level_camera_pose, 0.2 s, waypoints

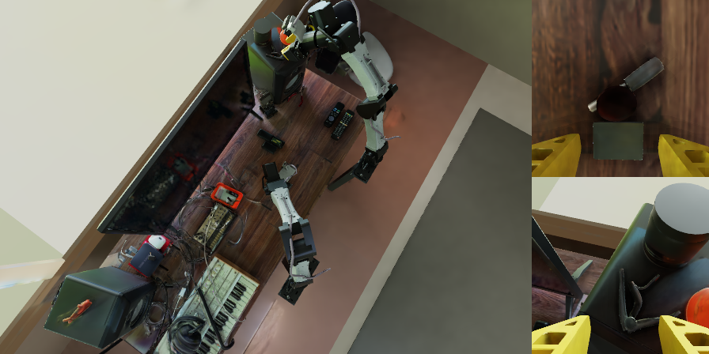R 77 880 666, -74 62 27, 32 -3 95, 41. L 70 1233 229, 19 94 28, 83 0 -56, 47. Camera 1251, 0 98 20, 100 0 0
R519720416426562527532497595041 L517808307519594528583500444047

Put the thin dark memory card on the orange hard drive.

R519720417427562528533497594042 L518809307519594528583500444046
